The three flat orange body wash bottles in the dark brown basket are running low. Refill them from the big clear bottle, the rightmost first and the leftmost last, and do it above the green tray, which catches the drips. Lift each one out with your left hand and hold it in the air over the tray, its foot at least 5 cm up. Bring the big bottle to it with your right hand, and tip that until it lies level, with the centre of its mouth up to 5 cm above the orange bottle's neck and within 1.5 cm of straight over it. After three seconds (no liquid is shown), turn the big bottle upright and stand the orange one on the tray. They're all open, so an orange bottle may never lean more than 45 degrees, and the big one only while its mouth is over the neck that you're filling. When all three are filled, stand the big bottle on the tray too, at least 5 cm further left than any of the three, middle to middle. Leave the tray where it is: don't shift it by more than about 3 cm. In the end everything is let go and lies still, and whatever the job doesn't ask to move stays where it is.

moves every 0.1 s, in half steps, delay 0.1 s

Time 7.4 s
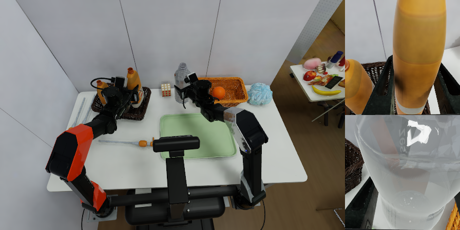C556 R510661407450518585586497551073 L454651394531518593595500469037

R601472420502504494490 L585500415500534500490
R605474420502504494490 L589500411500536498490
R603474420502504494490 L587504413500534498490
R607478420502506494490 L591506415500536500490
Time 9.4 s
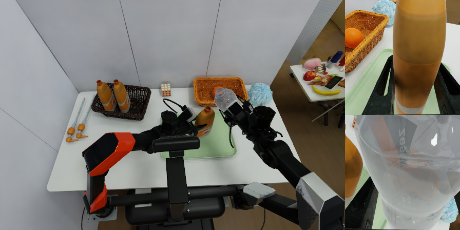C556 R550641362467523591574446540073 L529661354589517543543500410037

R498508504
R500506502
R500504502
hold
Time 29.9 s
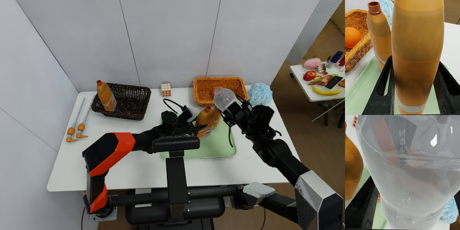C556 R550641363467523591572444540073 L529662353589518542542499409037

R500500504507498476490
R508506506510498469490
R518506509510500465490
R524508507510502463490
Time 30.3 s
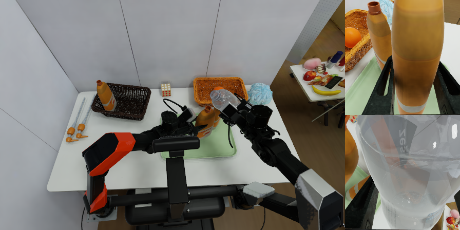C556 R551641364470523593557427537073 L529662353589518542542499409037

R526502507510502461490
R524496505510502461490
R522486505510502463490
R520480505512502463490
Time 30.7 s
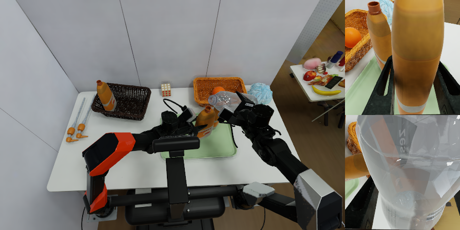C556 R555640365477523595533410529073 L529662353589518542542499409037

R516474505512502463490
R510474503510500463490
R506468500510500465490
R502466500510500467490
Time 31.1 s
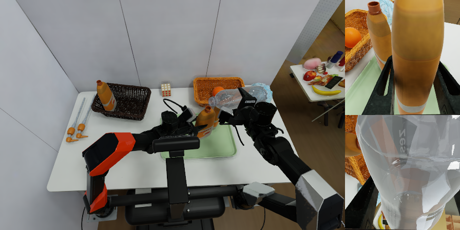C556 R558634366484520597507402521073 L529662353589518542542499409037

R500470500507500474490
R498478500505500482490
R500492500503500490490
hold
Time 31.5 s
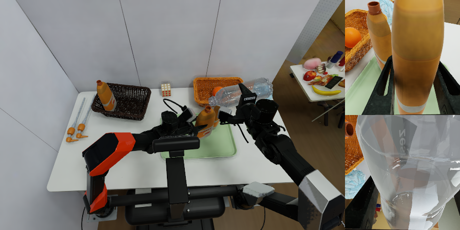C556 R558629366487517598493401516073 L529662353589518542542499409037

hold
R500504500
R500504500
hold
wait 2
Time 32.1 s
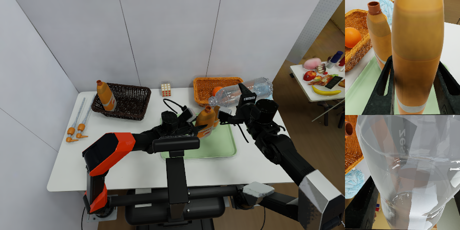C556 R558629366487517598493402516073 L529662353589518542542499409037

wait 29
R500508500498500506490
R500516500495500514490
R498526500493500526490
R500532500490500535490
R498534498490500539490
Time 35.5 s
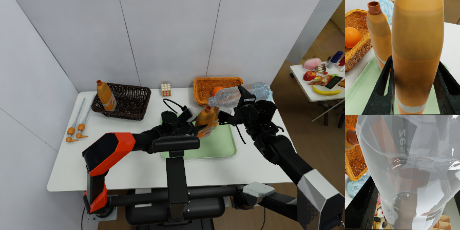C556 R557635366483520596510403522073 L529662353589518542542499409037

R496530496488502541490
R490524493488500541490
R486520493490500541490
R482514493490500543490
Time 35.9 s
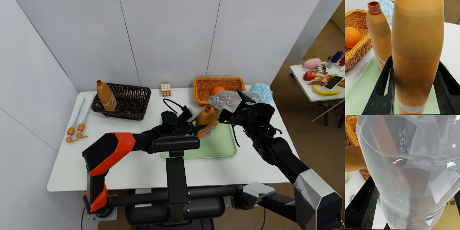C556 R555641365477524594539413531073 L529662353589518542542499409037

R476508491488500543490
R472498490490500541490
R470494490490498541490
R488494495488498543490 L496504506500492500490
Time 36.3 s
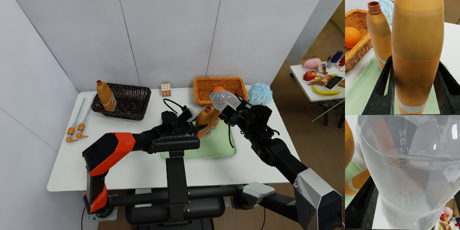C556 R550642364470524592564433538073 L529662353589518542542499409037

R506494500488500543490 L491508514500486500490
R537502510490504541490 L485512523500476500490
R551510515490502541490 L478516531500468500490
R563520518488506541490 L480524537500464500490
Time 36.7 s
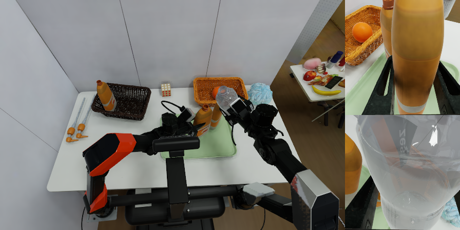C556 R554643365460522589580461545073 L526664358581518556557500418037

R559524517488504543490 L482526541500462498490
R555528517488504539490 L505532560500460498490
R551530517488504537490 L526538580500462500490
R539524514490504528490 L544552581500472500490
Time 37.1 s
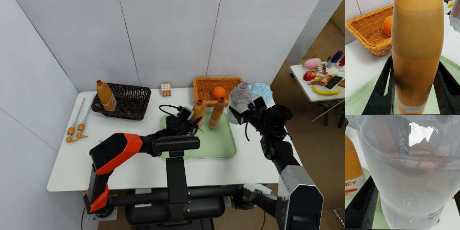C556 R563647367456518588587487547073 L524667368564517575576500435037

R529518512493502518490 L548574575498478502490
R514508505495500510490 L531574548498486504490
R506502502 L515564527498494502490
L505538510
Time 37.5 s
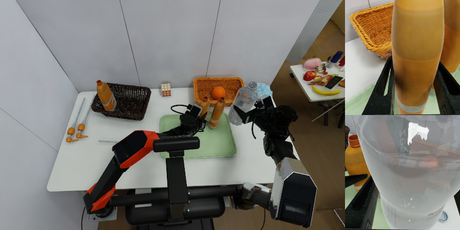C556 R567650369455517588589499546073 L532679378554518582583500445037

L500520508
L498510504
L498510504
L498508504
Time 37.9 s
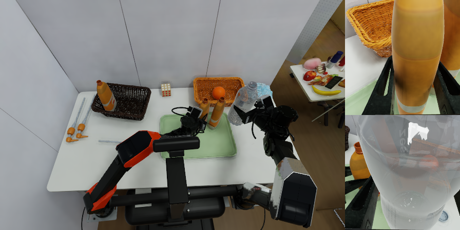C556 R567650369455517588589499546073 L532682379554517582584499445037

L496508504
L496508504
L496508504
L498508504
L498506502
L498504502
hold
L500502500500498502530
L500504500500498502530
L500504500500500502525
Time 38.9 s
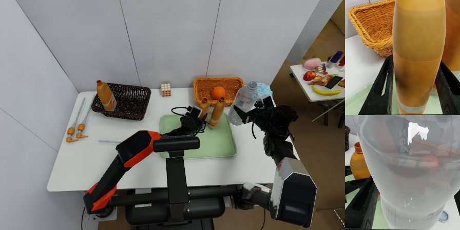C556 R567650369455517588589499546073 L532682380553517583584499446060

L502504498500502502507
hold
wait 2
L489494479
L478488463
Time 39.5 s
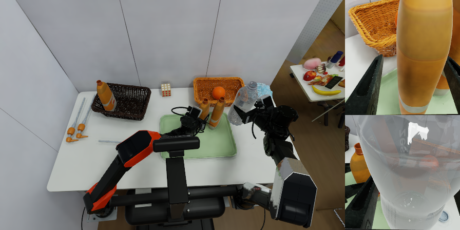C556 R567650369455517588589499546073 L531683379553518583584500446066

L458470432
L443454407
L415450411502498494500
L392450430502494494500
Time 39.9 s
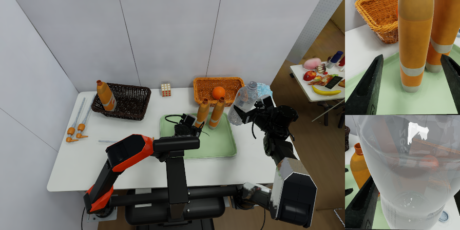C556 R567650369455517588589499546073 L521679364553518583584501446066

L370464469500488496500
L364470492500488496500
L357480516502486496500
L360486524502484496500
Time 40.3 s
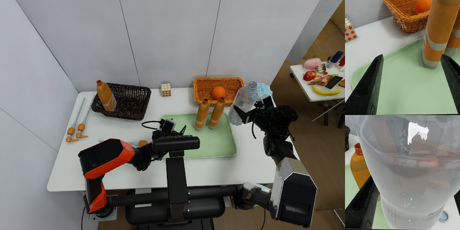C556 R567650369455517588589499546073 L495676361547518587588500453066

L360490528502484498500
L362490528502484498500
L360488530502482498500
L360490528502484498500
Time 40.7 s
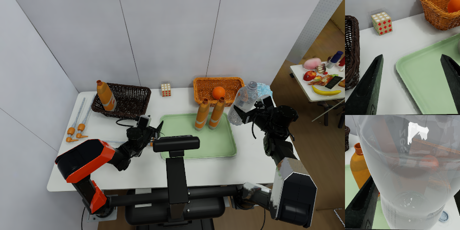C556 R567650369455517588589499546073 L469676367538519591592500461066

L360490528502484498500
L358492530502482498500
L360490530504482500500
L360492530504480500500
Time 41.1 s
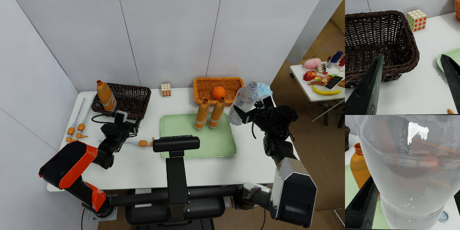C556 R567650369455517588589499546073 L443675373530518594595500470066

L360494528502482500500
L360496528502482500500
L364498530500482500500
L370500531500482500500
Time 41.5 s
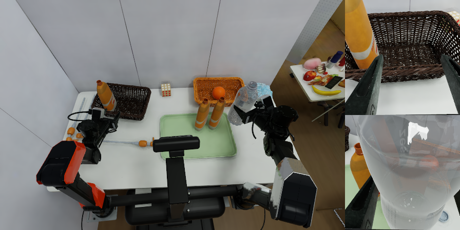C556 R567650369455517588589499546073 L416675378520517596598500479066

L398502524500486500500
L425504518500490500500
L463502510
L484500505
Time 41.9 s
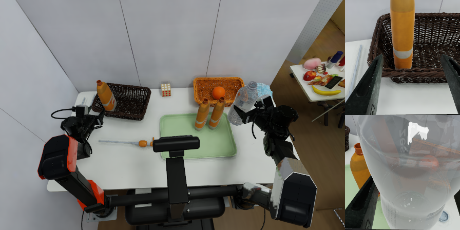C556 R567650369455517588589499546073 L402675382514517598599500486066

hold
hold
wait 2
L505502520
L506506540
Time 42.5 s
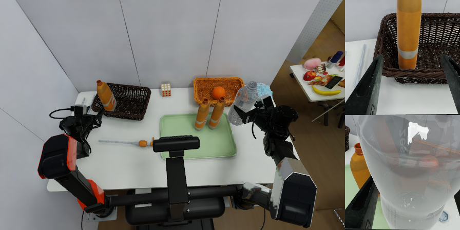C556 R567650369455517588589499546073 L401675383513517598599500487066

L512516573
L515524597
L514528599
L513528589
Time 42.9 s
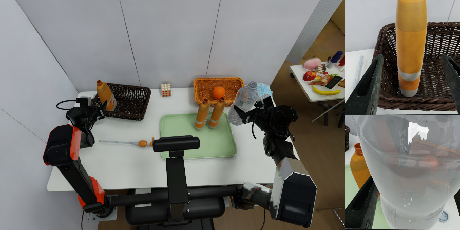C556 R567650369455517588589499546073 L403676397513516598599501487066

L509520561
L506512538
L501506518498498500460
L502500506500498500460
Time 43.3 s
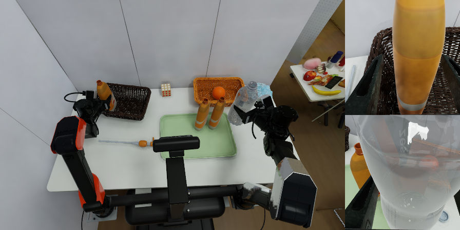C556 R567650369455517588589499546073 L404680408513518598599500486059

L502498500500500500460
L500498500500500500463
L500498500500500498464
L500498500500500498464
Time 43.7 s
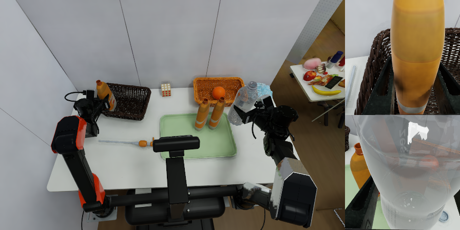C556 R567650369455517588589499546073 L404680408513518598599500487037

L500498500500498500464
hold
hold
hold
hold
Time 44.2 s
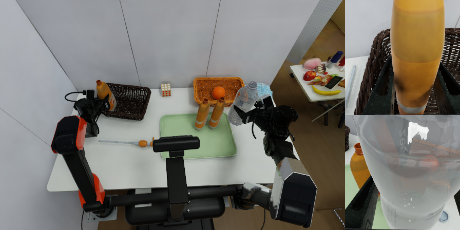C556 R567650369455517588589499546073 L404680408512518598599500487037

L500482500
L500466500
L500430500
L500396502508500500490
L500364502514500503490
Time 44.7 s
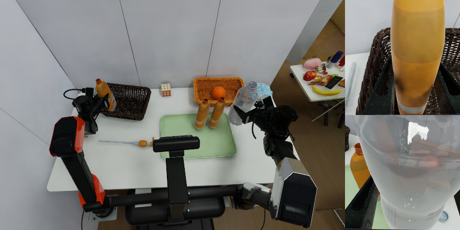C556 R567650369455517588589499546073 L404676408513523596599498488037

L500356500512500503490
L498378498510500503490
L498396498512502503490
L498438500508500502490
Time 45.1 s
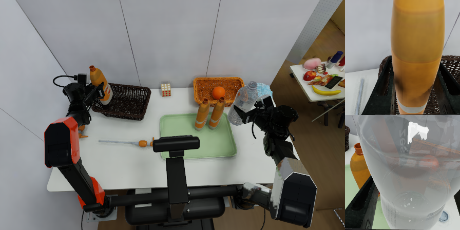C556 R567650369455517588589499546073 L405654408514520597599499486037

L496468500506498502490
L498486500
L498486500
L496486500
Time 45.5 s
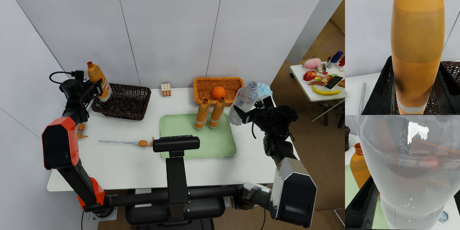C556 R567650369455517588589499546073 L405652408513520597599499487037

L496486500
L498486500
L498488500
L498492500
L498496500
hold
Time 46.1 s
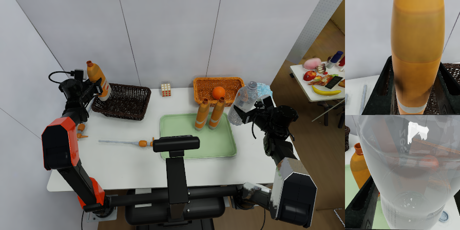C556 R567650369455517588589499546073 L405650408513518597599499487037

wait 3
L519500489500506500490
L537502478500510500490
L572502458500516500490
L599502444500524500490
